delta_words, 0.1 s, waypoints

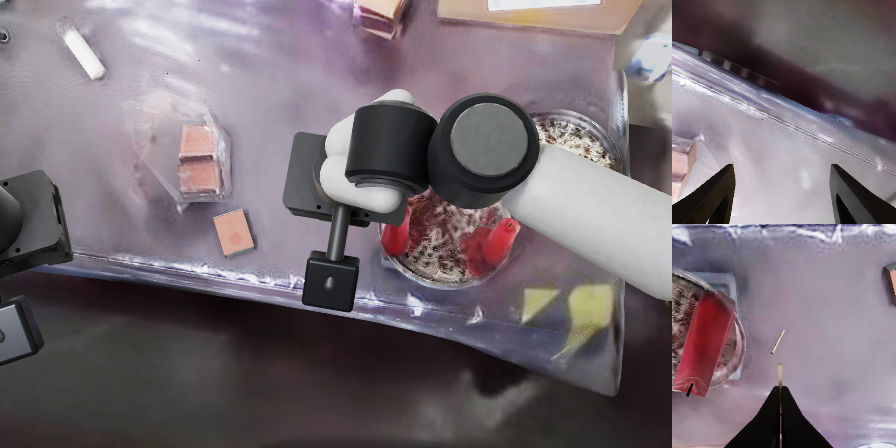R 12 598 246, 1 98 18, -99 -2 17, 1. L -266 568 177, 0 100 0, -95 0 -32, 51. Camera 739, 0 94 35, 100 0 0

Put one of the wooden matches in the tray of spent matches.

R right 19 down 1 near 14 cw 3 tipright 1 close 1 L right 1 tipaway 0 open 1
